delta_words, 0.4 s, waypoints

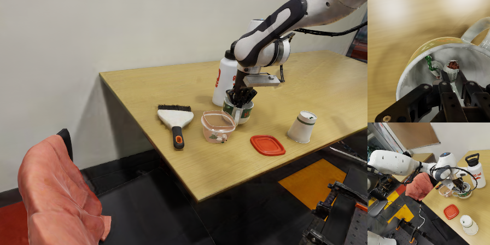R 279 477 880, 0 100 0, -94 0 -34, 15. Camera 534, 7 54 84, 99 -12 0

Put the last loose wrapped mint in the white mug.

R right 2 down 3 away 8 tipaway 0 open 16
